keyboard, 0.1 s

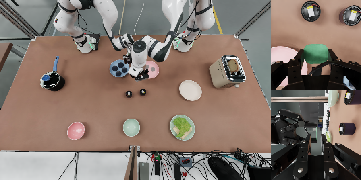R 6 776 430, 22 -1 -98, 1 100 -1, 27. L 19 771 380, 1 100 0, -97 1 -23, 49. Camera 940, -1 94 33, 100 1 0

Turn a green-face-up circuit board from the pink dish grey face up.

R> d1 s4 x1 L> x11
